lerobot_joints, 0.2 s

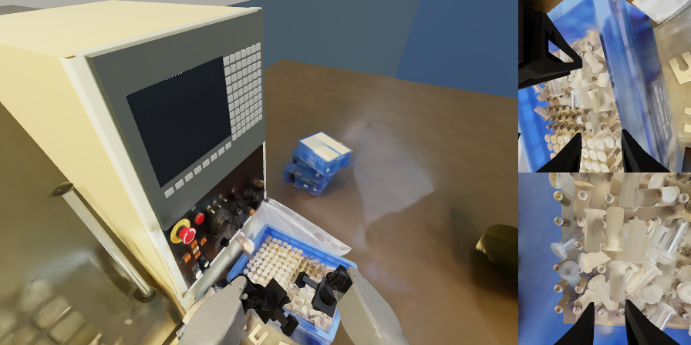R joints -5 -8 16 78 54 -37 66, 515 -111 160, 11 24 -96, 88 -48 -2, 24. L joints 8 22 -36 -88 -58 -23 53, 488 1 229, 18 -55 -82, -57 62 -54, 32. Torso joints -45. Base. Camera 155 61 1049, 76 1 -65, -1 -100 -3
{"right_j1.pos": -4.8, "right_j2.pos": -7.8, "right_j3.pos": 15.7, "right_j4.pos": 77.8, "right_j5.pos": 53.9, "right_j6.pos": -37.0, "right_j7.pos": 66.0, "right_grip.pos": 27, "left_j1.pos": 8.0, "left_j2.pos": 21.9, "left_j3.pos": -36.1, "left_j4.pos": -88.5, "left_j5.pos": -58.1, "left_j6.pos": -23.0, "left_j7.pos": 52.9, "left_grip.pos": 35, "t1.pos": -44.8, "forward.pos": 0.0, "left.pos": 0.0, "turn_left.pos": 0.0}

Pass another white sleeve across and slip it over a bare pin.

{"right_j1.pos": -5.3, "right_j2.pos": -7.8, "right_j3.pos": 15.5, "right_j4.pos": 76.4, "right_j5.pos": 53.9, "right_j6.pos": -36.5, "right_j7.pos": 65.4, "right_grip.pos": 27, "left_j1.pos": 8.0, "left_j2.pos": 21.9, "left_j3.pos": -36.1, "left_j4.pos": -88.5, "left_j5.pos": -58.1, "left_j6.pos": -23.0, "left_j7.pos": 52.9, "left_grip.pos": 36, "t1.pos": -44.8, "forward.pos": 0.0, "left.pos": 0.0, "turn_left.pos": 0.0}
